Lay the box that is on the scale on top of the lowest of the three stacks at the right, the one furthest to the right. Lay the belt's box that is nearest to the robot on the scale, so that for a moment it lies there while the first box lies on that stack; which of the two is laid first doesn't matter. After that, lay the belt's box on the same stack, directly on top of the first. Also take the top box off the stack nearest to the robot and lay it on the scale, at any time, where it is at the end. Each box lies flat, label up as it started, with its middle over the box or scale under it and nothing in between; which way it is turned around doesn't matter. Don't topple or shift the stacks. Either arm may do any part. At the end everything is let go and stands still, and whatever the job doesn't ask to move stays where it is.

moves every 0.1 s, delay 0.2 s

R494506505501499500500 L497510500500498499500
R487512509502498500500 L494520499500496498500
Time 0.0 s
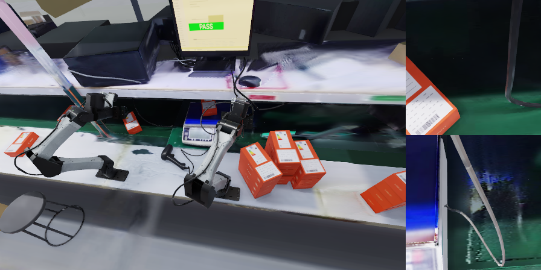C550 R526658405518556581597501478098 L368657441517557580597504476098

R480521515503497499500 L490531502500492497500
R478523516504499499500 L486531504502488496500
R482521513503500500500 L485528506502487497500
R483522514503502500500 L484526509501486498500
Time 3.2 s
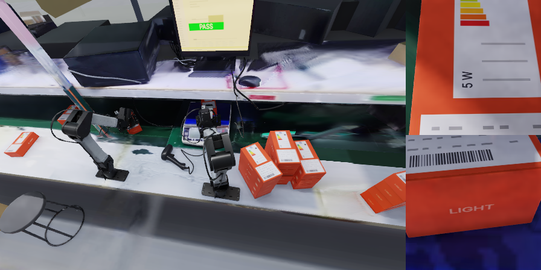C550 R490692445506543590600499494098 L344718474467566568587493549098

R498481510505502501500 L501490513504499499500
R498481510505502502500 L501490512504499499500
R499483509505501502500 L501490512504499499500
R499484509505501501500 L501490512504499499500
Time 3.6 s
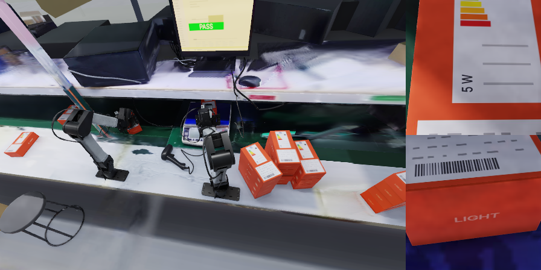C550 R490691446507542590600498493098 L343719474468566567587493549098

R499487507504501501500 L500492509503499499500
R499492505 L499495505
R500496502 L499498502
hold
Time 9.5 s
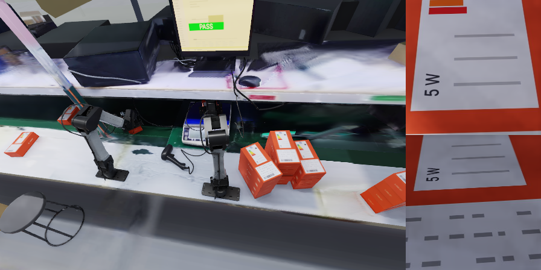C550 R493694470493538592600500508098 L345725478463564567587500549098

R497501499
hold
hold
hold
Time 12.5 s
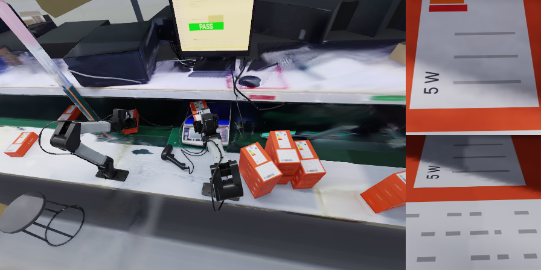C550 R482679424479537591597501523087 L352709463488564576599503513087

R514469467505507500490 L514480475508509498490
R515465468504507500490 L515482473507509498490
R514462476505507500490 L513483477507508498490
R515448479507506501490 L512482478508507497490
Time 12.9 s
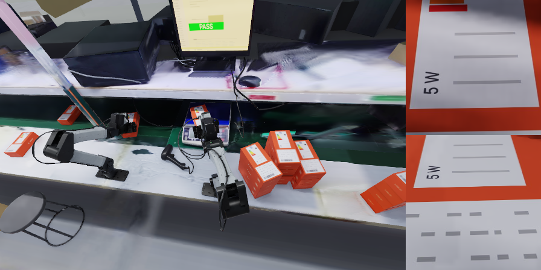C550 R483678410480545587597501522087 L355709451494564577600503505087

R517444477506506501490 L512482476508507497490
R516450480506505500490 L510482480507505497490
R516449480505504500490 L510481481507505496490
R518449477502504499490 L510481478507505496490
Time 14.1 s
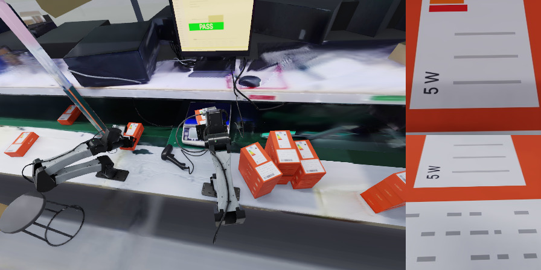C550 R493653386486562577599503516087 L362708424512565575598506479087

R529473484503518497490 L533450497510501488490
R533478484502522497490 L535452499509499489490
R536481486503524497490 L537454502508498489490
R538483487503525496490 L539454504508498490490
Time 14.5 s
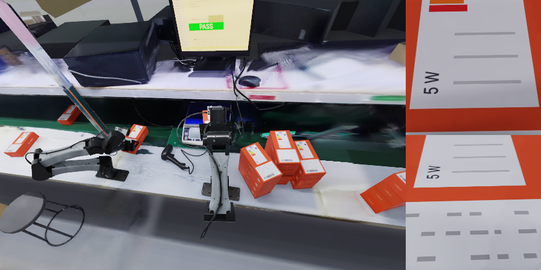C550 R499647380497564576600503501087 L371702418520564574595506469087

R529486490504519496490 L529460506507497490490
R522488493504513496490 L531459509507497489490
R519489493504510496490 L535458510506497490490
R515489495504507496490 L533458510507497489490
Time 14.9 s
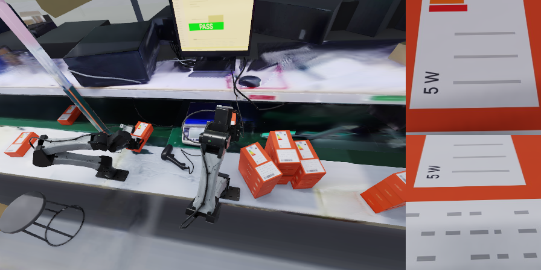C550 R510645376518565574596503473087 L382696418521563575595507468087

R511488497504503495490 L535458510506497490490
R511489498504502495490 L536459511506496491490
R509489499503502494490 L531460510506496491490
R511488500504500494490 L532460510506496491490
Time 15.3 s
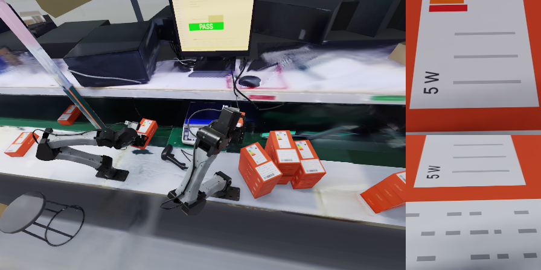C550 R515645374526565571593504463087 L391692419520563575595507469087

R516488499504503494490 L535459512506496491490
R515488500504502493490 L532462511506496491490
R518488502504499493490 L533462510506496491490
R526488499505501493490 L536462510506496492490
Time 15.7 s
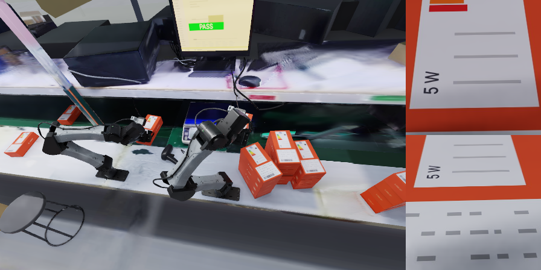C550 R520644373531565570590503457087 L401687422519562576595506471087

R524488500505500492490 L532463509506496492490
R526488503506496491490 L530466508506497492490
R529487504507494491490 L528468508506497492490
R538486503507495491490 L533467509506497492490
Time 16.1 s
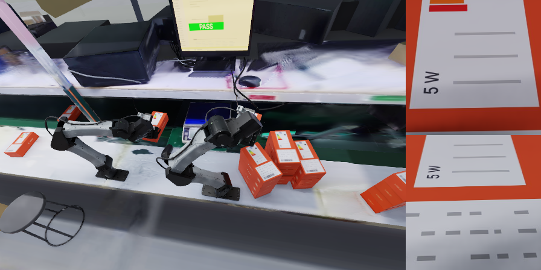C550 R528643372536562569587504451087 L410683423518562577596506473087

R528488503506495492490 L524470507506497492490
R528487503506493492490 L525471507506497492490
R530484504507492490490 L527471508506497492490
R536480504509491489490 L533470509506498492490
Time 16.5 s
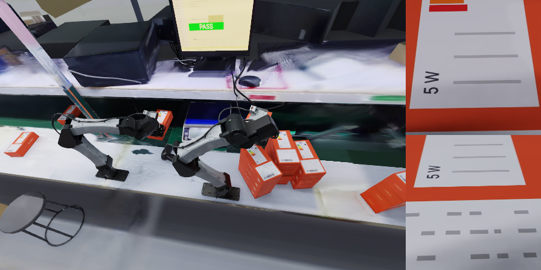C550 R541643372534559573589505454087 L419682425517561577596506474087

R527483504507493491490 L525472507506498493490
R528484504508492491490 L526473507506498493490
R531482504508491490490 L531473508506498493490
R533479504509490489490 L534473509506498493490
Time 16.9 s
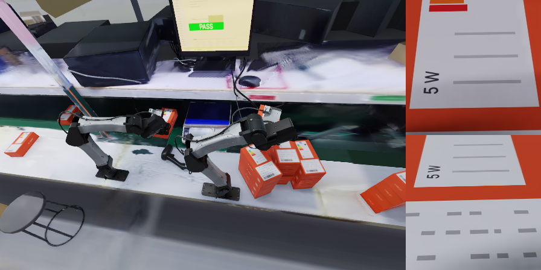C550 R552643372531556577591506459087 L426681426517561578596505474087

R536480503509490491490 L534477511506498493490
R537479502509490490490 L533479513505498493490
R528479502509492491490 L527478512505498493490
R527482500509493491490 L528478513505499493490
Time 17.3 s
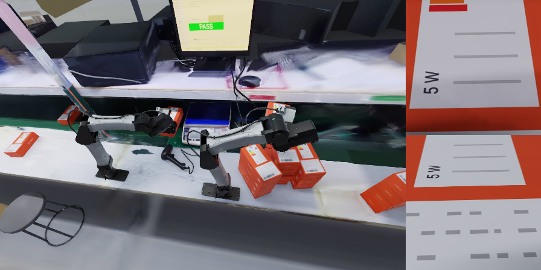C550 R567641373525550583595505469087 L437682428517560578597506474087

R530482498509494492490 L531479513505500493490
R524482497508495492490 L526478512505500493490
R526489492508497494490 L524481512504500494490
R528491488507498493490 L525481514504500494490
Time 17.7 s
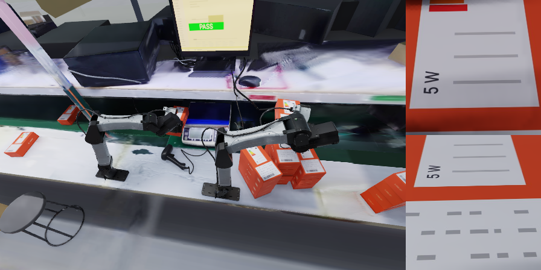C550 R577640372522546586596504473087 L444684430518560578596505474087

R525490488507499493490 L524479513504499493490
R525497485507500494490 L522481513503500494490
R525500481507501494490 L522481513503500494490
R528502477507502494490 L523482514503500494490
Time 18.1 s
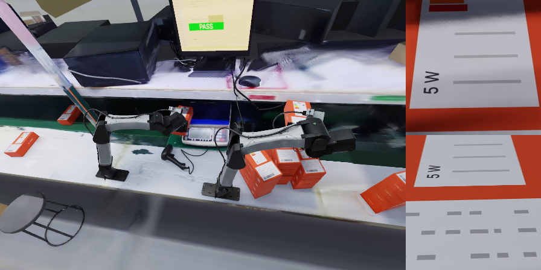C550 R586643369522544587596504474087 L450686432518560578596505474087

R520498483506502494490 L517481511503500494490
R519500482506502493490 L516482511503500495490
R520502480506502492490 L517481512503500494490
R525508475506503494490 L520481515503500494490
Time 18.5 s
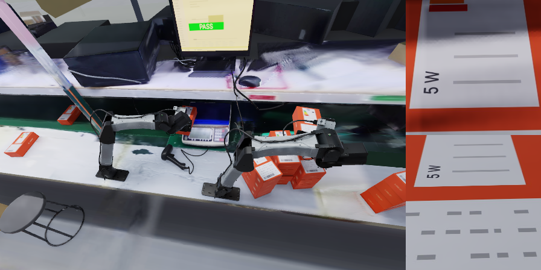C550 R594648363525542587596504471087 L455688434519560577596505473087

R520507480505502495490 L515481512503500495490
R518507481505502495490 L514481513503500495490
R516503482505502493490 L514480512502500495490
R516504481505502493490 L514480513502500494490
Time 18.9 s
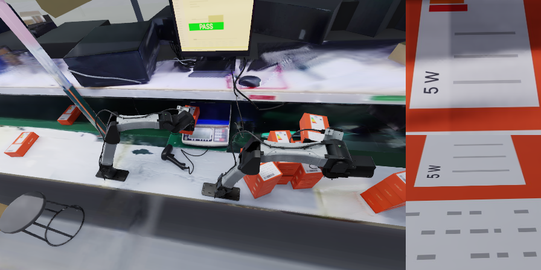C550 R601655357527541587595505468087 L459690436519561577596505473087

R514505482505502495490 L513481512503500494490
R510501487505501495490 L510480510503500495490
R507499490505500495490 L510481510503501495490
R505497491505499494490 L510483511502501495490
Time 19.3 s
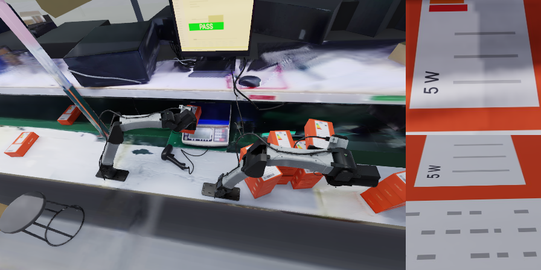C550 R606660352529540587594504467087 L462690438519561577596504473087

R505497491505499494490 L509483511502500495490
R505496491505500494490 L509484511502500495490
R504493492505500494490 L509485510502500496490
R503492492505500495490 L508486510502500496490
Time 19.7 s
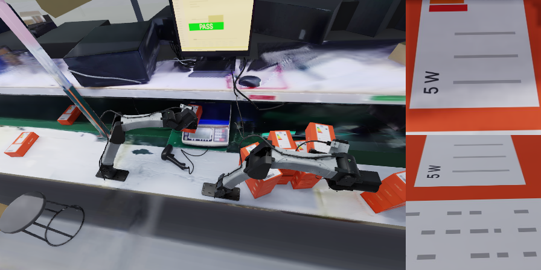C550 R607664351528540587595503468087 L463690440520562576596503473087

R504494492505500495490 L508486510502500496490
R504494492505500495490 L506487509502500497490
R502490493505501495490 L506486508502500497490
R501487494505501495490 L505486506502500497490
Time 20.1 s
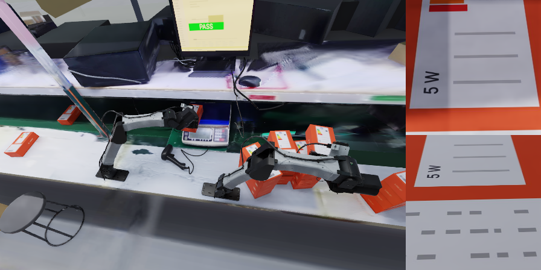C550 R608666350528540587595503469087 L464690441520562576596502473087

R501485495505501495490 L504486506502500497490
R501485495505501495490 L504487506502500497490
R501485495505501495490 L504487506502500497490
R501485495505501495490 L503487505502500497490
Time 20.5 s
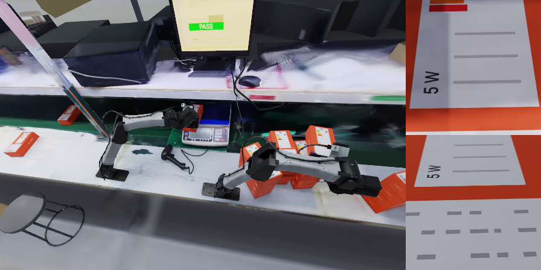C550 R608667350527540587595503469087 L465690441520562576596503473087

R500487496504501496490 L503487503502500497490
R500491498503500497490 L502488502502500497490
R499494500 L502491501
R500496501 L501493500
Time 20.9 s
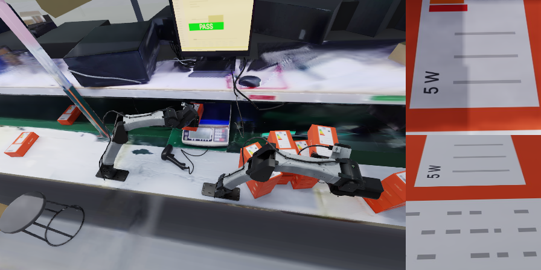C550 R608664348530536588595501468087 L465689443521561576596502472087

R500499500 L500494500
L500494500
L500494500
L499495500
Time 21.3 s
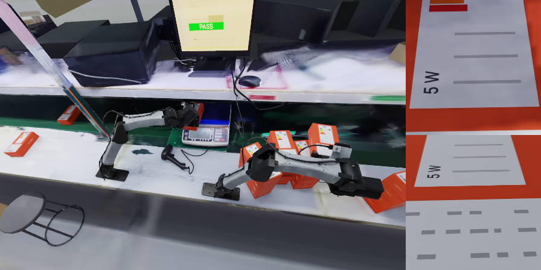C550 R609663349530535589595499468087 L466688443522560577596501472087

L499495500
L499495500
L498496499
L499496499
L499496499
L499496499
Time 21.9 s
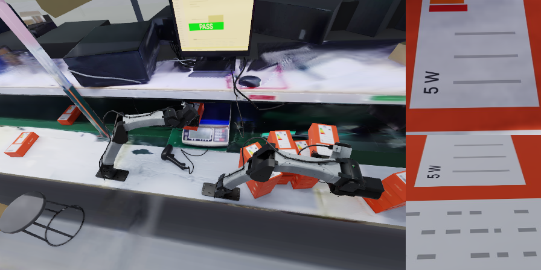C550 R608663349530535589595500468087 L466688443521560577596501472087

L499496499
L499497500
L499497500
L499497500
L499497499
R499508500 L499501500498500500490
R498514499499499501490 L499506501496500501490
R496523500 L501509501495500501490
R495530500499497502490 L504509502495500499490
R494534500499497502490 L505511502495500499490
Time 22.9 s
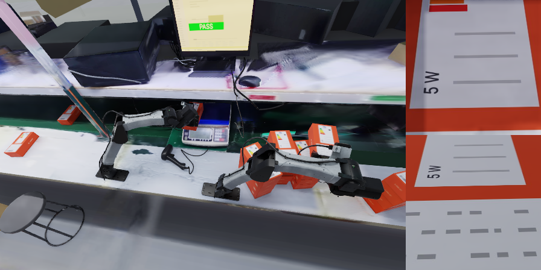C550 R608664348529535589595499469087 L465688443520561576596503472087

R495533500499496501490 L504517502495500501490
R495535499500497502490 L504518501496501501490
R496534499500497502490 L505519501496501501490
R496530499500497502490 L504520501497500501514
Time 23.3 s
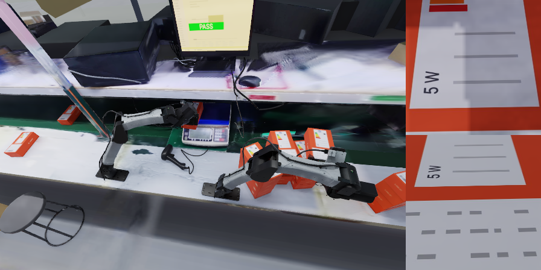C550 R607672348526536589596499472087 L465686443521562576596500473087

R496525500500498502490 L503520501497500502512
R496520500 L503519502497500502510
R496516501 L503520501496501502500
R497512501500499502514 L504520498496501502500
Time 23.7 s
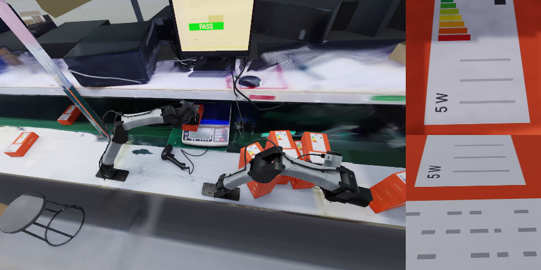C550 R607677348525537590597499474087 L465685443522561576596500473098

R497511501501499503512 L505520494496502503500
R497510500501500503510 L503517489497502503500
R498511500499500503500 L502515484497502503500
R497505499498500504500 L499512481497502503500
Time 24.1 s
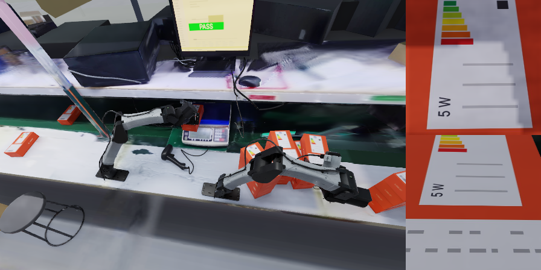C550 R607677348525535590597497474098 L465685444522562576596499473098

R497496499498500504500 L497508476497502503500
R498487499498500503500 L495504474498502504500
R501479498 L493497475
R501478499496500499500 L493491477500501501500
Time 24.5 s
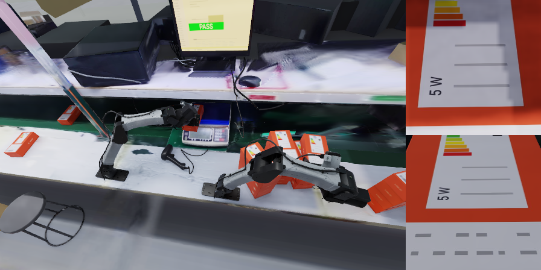C550 R606675349524534591597501474098 L465687439521563575596500473098

R501482501496500499500 L492490477
R492485503492501500500 L490491478501501501500
R484483505489502501500 L489492479
R471479508484502500500 L486493480501501503500
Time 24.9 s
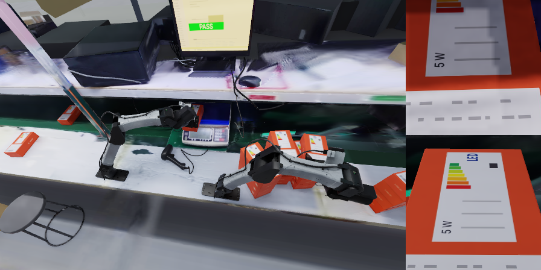C550 R606669348525536590596500474098 L464681433523562575596498472098

R462475509482502499500 L484493482501501503500
R457479511479501499500 L478494483501502503500
R457487511478500499500 L473495485500503503500
R457495509476499498500 L469495488499503503500
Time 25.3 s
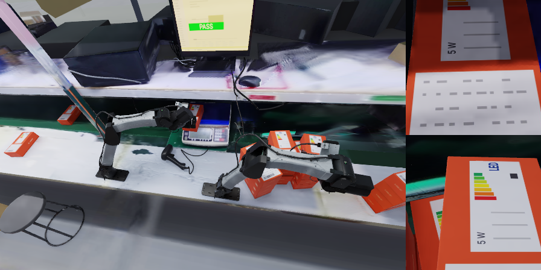C550 R596661351527546585596493473098 L460678430523561576596499472098

R457498507475499497500 L467496490499503503500
R458501504475499496500 L465499490499505504500
R459502503475499495500 L464502490498506505500
R462505501476498494500 L462503489498507505500
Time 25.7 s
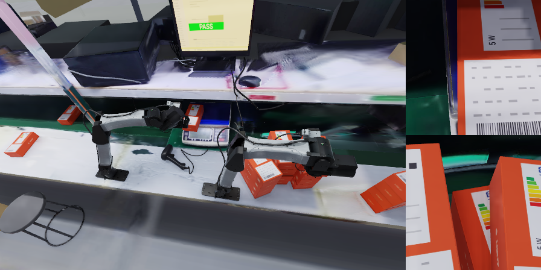C550 R581657355528563573596482479098 L448672427525560576596497471098

R464506500477498493500 L461503489497507505500
R466507498478497492500 L458504489497508506500
R467506498478496492500 L458505489498508505500
R477505496482497494500 L470509490498507505500
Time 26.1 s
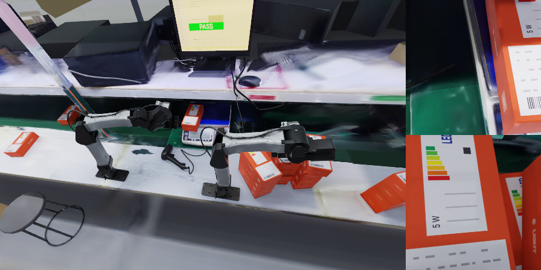C550 R571656357530572563595473485098 L436669425528560575594497467098

R478504495483497494500 L470510490498507506500
R476505495483496494500 L467512490498508506500
R478505496485496495500 L472513491498507506500
R475503495484495494500 L471509490498507505500
